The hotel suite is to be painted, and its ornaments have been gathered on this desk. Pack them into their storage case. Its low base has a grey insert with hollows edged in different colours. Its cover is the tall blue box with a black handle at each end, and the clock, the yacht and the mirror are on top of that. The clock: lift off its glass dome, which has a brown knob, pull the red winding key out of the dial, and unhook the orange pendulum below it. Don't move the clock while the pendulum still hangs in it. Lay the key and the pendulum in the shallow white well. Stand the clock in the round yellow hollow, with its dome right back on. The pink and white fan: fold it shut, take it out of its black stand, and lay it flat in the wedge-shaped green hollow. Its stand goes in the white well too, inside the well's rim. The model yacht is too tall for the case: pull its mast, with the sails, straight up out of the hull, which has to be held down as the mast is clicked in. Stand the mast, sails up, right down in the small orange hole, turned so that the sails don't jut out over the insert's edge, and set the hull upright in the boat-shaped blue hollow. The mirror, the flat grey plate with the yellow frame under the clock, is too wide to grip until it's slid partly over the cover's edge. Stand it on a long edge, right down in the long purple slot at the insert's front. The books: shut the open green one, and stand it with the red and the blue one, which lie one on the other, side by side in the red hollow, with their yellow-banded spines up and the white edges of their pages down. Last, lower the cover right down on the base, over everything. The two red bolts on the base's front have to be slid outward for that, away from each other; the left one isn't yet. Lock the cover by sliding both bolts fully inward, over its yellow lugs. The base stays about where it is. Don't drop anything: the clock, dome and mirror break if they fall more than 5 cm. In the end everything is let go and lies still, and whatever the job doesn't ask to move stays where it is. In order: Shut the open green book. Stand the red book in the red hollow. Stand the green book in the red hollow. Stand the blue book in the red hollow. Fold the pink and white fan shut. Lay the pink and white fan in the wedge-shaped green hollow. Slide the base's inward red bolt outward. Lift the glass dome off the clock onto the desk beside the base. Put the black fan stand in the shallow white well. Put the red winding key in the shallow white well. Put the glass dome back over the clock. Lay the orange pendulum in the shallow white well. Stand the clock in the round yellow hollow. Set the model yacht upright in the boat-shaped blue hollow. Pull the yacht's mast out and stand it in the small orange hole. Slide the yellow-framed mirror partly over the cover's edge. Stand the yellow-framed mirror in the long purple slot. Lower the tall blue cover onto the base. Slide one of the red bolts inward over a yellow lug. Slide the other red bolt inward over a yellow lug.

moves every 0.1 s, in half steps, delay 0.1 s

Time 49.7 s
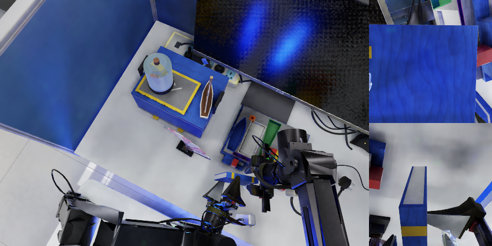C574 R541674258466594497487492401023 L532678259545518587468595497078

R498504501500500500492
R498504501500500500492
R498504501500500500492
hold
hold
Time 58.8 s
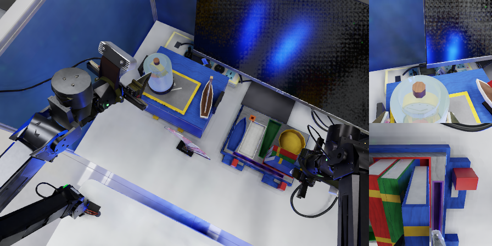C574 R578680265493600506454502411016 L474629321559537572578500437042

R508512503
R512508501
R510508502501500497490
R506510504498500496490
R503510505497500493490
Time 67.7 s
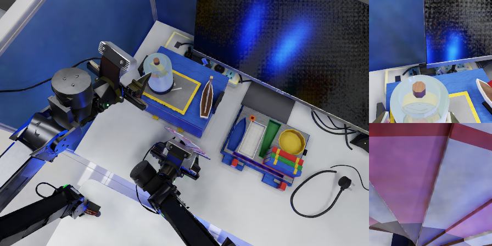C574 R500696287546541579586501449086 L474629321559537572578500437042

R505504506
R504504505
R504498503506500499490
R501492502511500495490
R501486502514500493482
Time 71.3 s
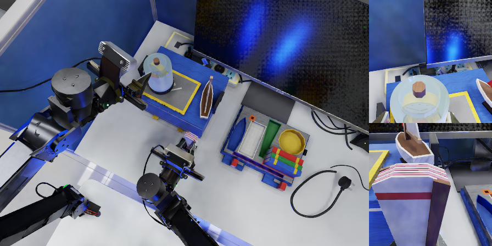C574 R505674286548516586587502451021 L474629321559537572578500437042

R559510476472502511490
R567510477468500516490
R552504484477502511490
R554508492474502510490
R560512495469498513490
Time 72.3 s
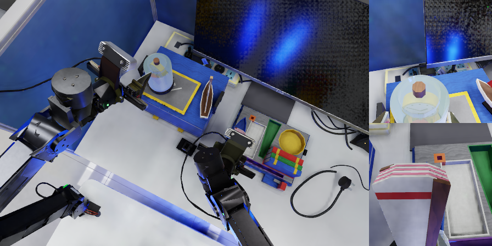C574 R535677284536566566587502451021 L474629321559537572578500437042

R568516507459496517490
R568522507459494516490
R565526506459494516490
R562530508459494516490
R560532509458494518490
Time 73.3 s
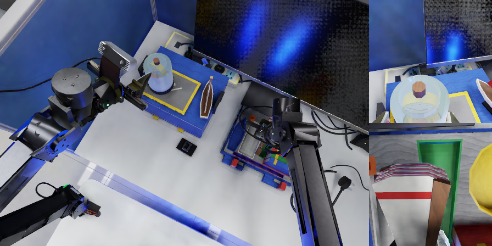C574 R563686292510597522588502453021 L474629321559537572578500437042

R515512499485496505490
R520516499485498505490
R517516494484500503490
R513512494486498502490
R511510495488498503490
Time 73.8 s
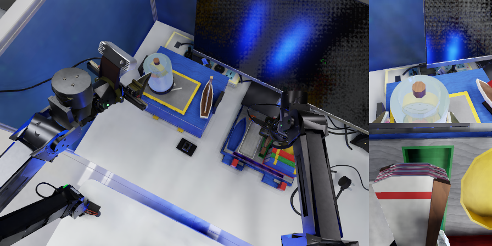C574 R567689293505599514588502453021 L474629321559537572578500437042

R513512494488498503490
R513512496487498504490
R508508494490498503490
R504506489492498502490
R500502491
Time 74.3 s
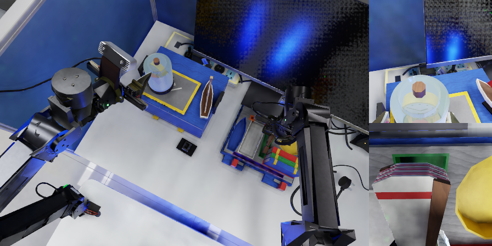C574 R569691294502600509589502454021 L474629321559537572578500437042

R501502493
R501502493
R501502493
R501502493
R501502497
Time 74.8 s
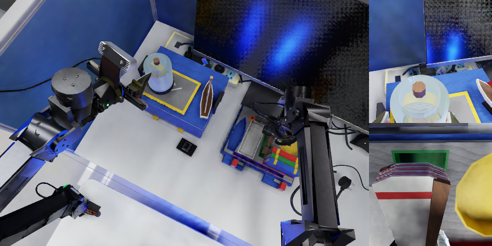C574 R569691293502600508589502454021 L474629321559537572578500437042

hold
hold
hold
hold
R502512499
R502524499
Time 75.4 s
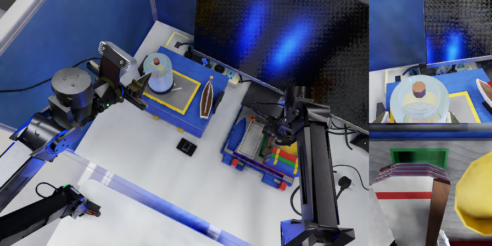C574 R569691293502600507589501455021 L474629321559537572578500437042

R500528500
R502522504
R502516504
R499512503
R498506501
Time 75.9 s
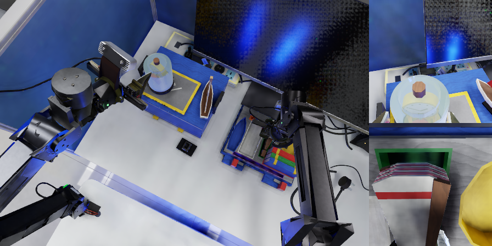C574 R569698292502600505589501455021 L474629321559537572578500437042

R497500499
R499496498
R499496498
R499496498501500497514
R499496498499500498512
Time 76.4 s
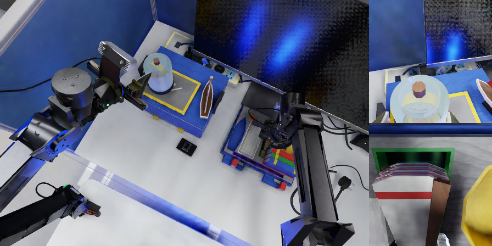C574 R569699292502600506589501455022 L474629321559537572578500437042

R501494497499500498509
R501494497499500498509
R501496497499500498509
R501496497499500498509
R501496497500500500509
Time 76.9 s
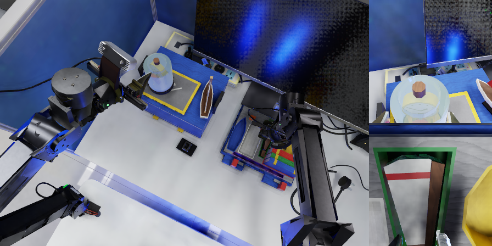C574 R569699292502600506589501455023 L474629321559537572578500437042

R498470496502500499509
R497444495504498498509
R484420485513494494507
R471424481525488492500
R456444473531484490500
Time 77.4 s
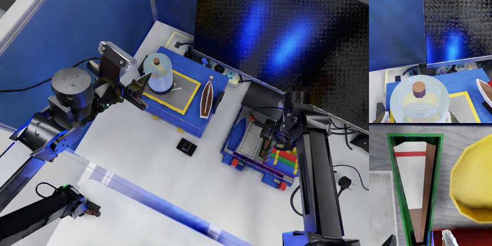C574 R567688289506599511590500457032 L474629321559537572578500437042

R454460473535484490500
R467478487525490492500
R465492483524492495500
R458504467526492494500
R450500464528492493500
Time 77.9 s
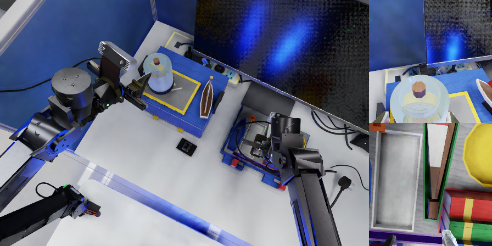C574 R558680279511595530594499466032 L474629321559537572578500437042

R450500471530494494468
R453508467529496495468
R456510468525496497482
R471506485519498498500
R481514493515500499500
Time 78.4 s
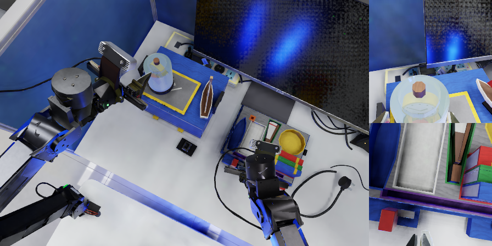C574 R547681267514587547596499472000 L474629321559537572578500437042

R483522493512502501500
R482524491510500502500
R485518496509500500500
R487516500507502501500
R487514502507502501500
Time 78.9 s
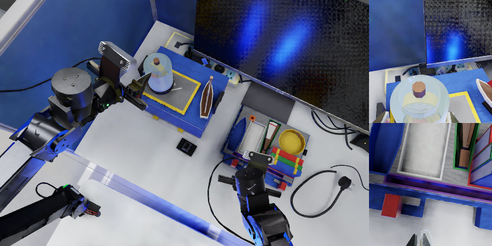C574 R544685263516584552596499473000 L474629321559537572578500437042

R488512499507500501500
R490512498505500502500
R489512501506500504500
R489512501505500502500
R491506504
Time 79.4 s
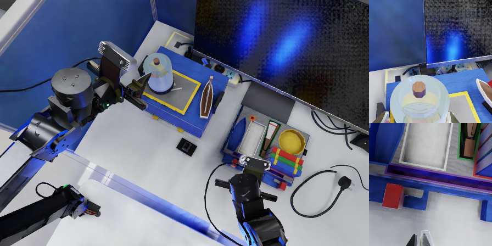C574 R542687261516583553596499472000 L474629321559537572578500437042

R495502507
R497502508
R497502508
R495502509
R498504505
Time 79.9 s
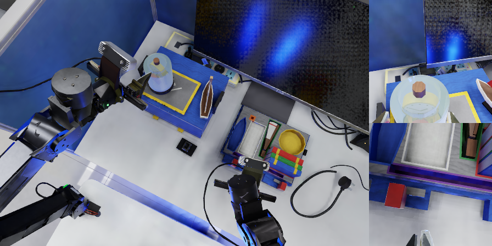C574 R542687261516582555596499472000 L474629321559537572578500437042

R498506501
R498504501
hold
hold
hold
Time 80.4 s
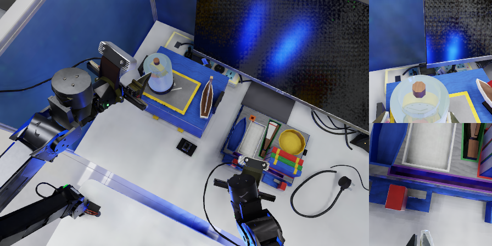C574 R542688262516582555596500472000 L474629321559537572578500437042

hold
R502520514
R505538529501502502500
R505548538
R504544540
R491526531
R478508524
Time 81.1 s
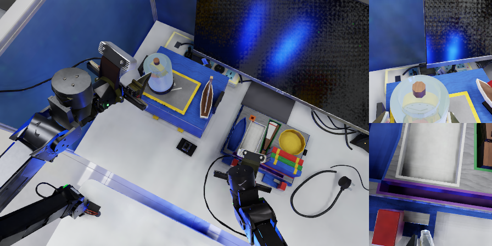C574 R543698268516583554595501470000 L474629321559537572578500437042

R472496520
R473496518
R476496514
R481496511
R486496507
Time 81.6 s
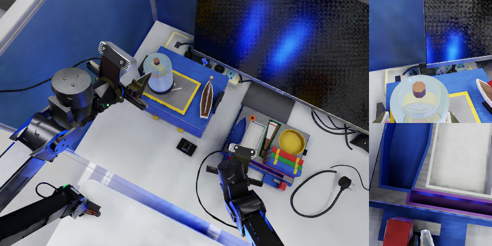C574 R537698272516582555596501471000 L474629321559537572578500437042

R489496505
R491496504
R491496504
R497472493
R501446479
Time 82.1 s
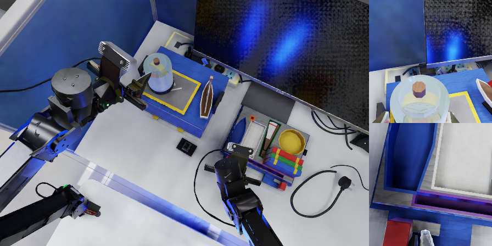C574 R536698272517582554596500471000 L474629321559537572578500437042

R470434479503504501540
R437442484500508500540
R425470496499512498535
R435494509498518496515
R440508513498518496500
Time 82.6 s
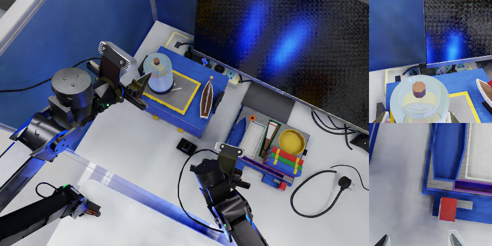C574 R524686271517581556595502468043 L474629321559537572578500437042

R464502508500512496500
R465500510500512496500
R452498516502514495500
R439502516503514496500
R463500507501512497500
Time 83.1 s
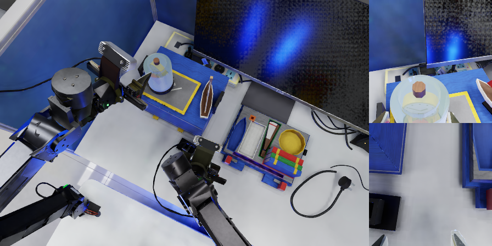C574 R510688276522581554591502459045 L474629321559537572578500437042

R475498508500512496500
R476496509502510495500
R474500506502508495500
R481498502500506496500
R488496503502506495500
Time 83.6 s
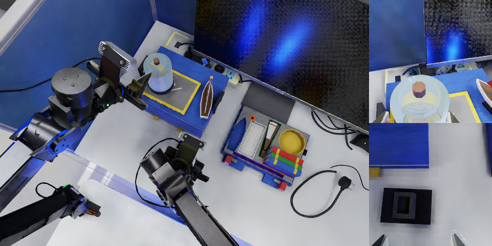C574 R500689278526581553588502453045 L474629321559537572578500437042

R490496503502506495500
R492496502502504495500
R493496503500504496500
R493496503500504496500
R494496501502504495500
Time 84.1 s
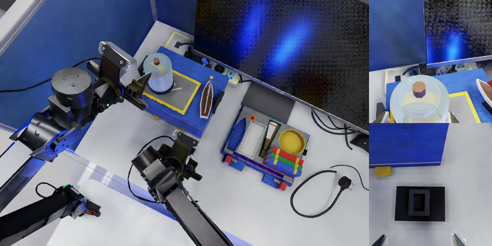C574 R496689280527581552587503451045 L474629321559537572578500437042

R499496498502502495500
R504494498
R506494499
R507494501
R506494499
R506494499
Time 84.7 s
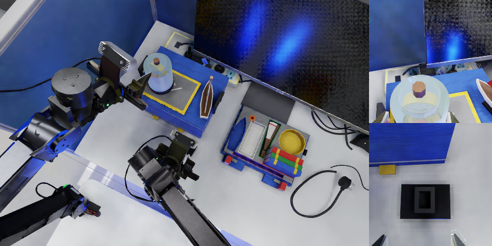C574 R495689280528581552586502450045 L474629321559537572578500437042

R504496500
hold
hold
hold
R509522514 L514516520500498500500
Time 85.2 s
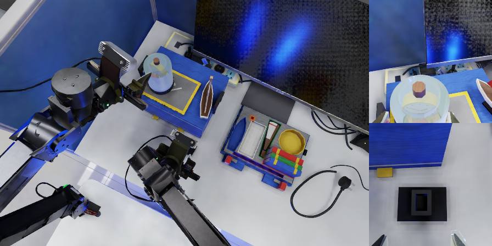C574 R496689280529580552586501450045 L474629321559537572578500437042

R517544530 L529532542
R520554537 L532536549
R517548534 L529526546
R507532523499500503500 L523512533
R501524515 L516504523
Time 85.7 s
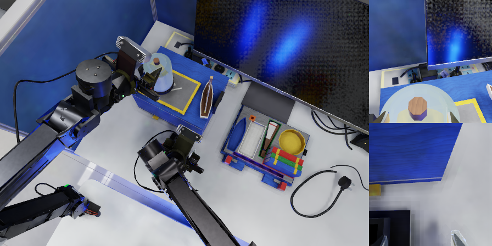C574 R500697286531579552585500448045 L480638329558539572578500437042

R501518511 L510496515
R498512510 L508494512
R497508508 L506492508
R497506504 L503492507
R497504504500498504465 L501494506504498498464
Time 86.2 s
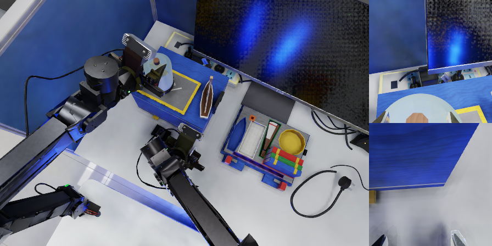C574 R501700288532579552585500448045 L482639332558538572578500437042

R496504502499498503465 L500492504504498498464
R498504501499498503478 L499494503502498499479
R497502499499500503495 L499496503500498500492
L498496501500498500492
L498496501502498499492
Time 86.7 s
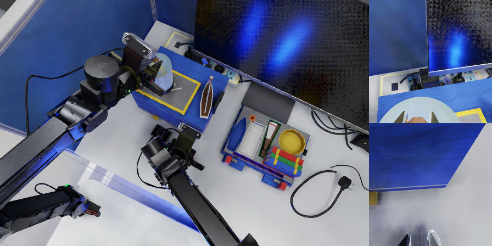C574 R501701288531579552586501448010 L482639333558538572578500438015

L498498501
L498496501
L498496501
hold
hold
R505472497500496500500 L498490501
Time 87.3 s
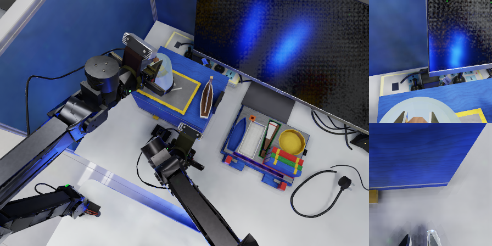C574 R501701288530580552586501448010 L482639333557537573578500438015

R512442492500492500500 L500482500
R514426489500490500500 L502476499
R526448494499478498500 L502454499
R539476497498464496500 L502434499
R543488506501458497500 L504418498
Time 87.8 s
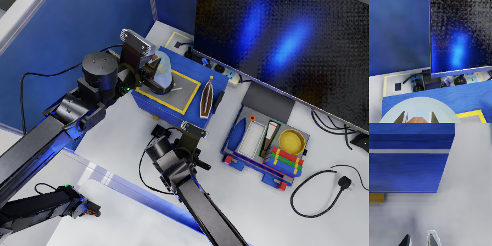C574 R504690286525580554590501457010 L482634333556538573579501439015

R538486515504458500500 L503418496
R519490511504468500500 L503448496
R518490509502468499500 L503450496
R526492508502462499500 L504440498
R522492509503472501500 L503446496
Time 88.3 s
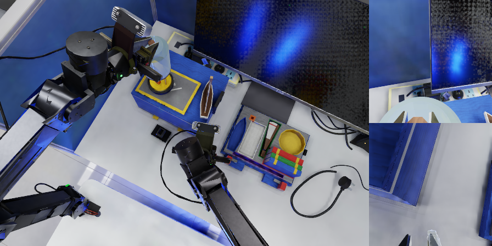C574 R513689287510581558599501483010 L482619333556538574579501439015

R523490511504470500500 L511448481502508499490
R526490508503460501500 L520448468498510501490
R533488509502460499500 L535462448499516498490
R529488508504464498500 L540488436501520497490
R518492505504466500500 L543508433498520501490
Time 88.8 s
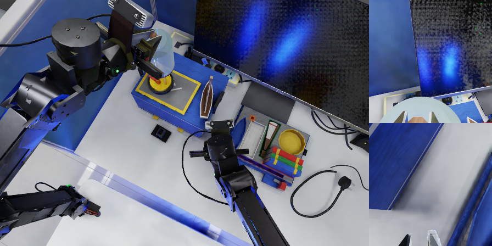C574 R523688288495581559600501507010 L486608327561537570575501434015

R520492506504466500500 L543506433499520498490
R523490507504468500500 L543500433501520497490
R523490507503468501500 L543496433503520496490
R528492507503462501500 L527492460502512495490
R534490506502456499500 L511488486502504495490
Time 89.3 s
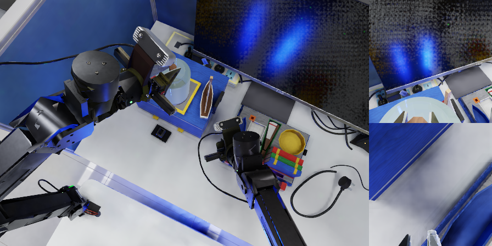C574 R530687289482580557595501530010 L496612311570540559564501423015

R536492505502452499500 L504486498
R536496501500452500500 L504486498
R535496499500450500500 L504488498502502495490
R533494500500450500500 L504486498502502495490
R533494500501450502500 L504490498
